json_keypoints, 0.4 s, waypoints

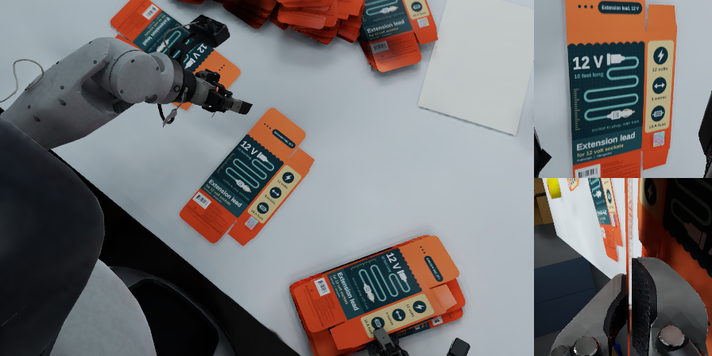R 316 -355 88, 47 79 -38, -19 -33 -92, 2. L 470 108 183, 47 -40 -79, 1 -89 46, 80. Camera 194 -196 1210, 19 15 -97, 62 -78 0
{"right": {"points": [258.7, -450.6, 133.7, 317.8, -351.8, 98.0, 313.6, -359.0, 77.8]}, "left": {"points": [413.5, 156.2, 277.0, 470.7, 63.9, 205.6, 469.7, 152.3, 159.9]}}

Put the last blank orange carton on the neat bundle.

{"right": {"points": [259.7, -448.0, 119.2, 318.5, -349.5, 78.7, 308.4, -366.3, 43.4]}, "left": {"points": [413.6, 156.7, 277.0, 470.9, 64.3, 205.8, 469.7, 152.8, 159.8]}}
